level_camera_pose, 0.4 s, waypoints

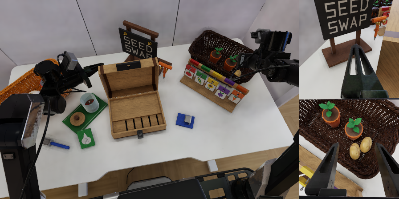R 371 568 478, 6 67 74, 100 -1 -7, 53. L -188 572 444, 82 5 57, 57 0 -82, 0. Camera 757, 0 89 46, 100 0 0
R593642370506567574600499493053 L453643361582505557557500418000

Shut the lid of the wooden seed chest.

R593642370506567574600499493052 L458639348577519561562500422000
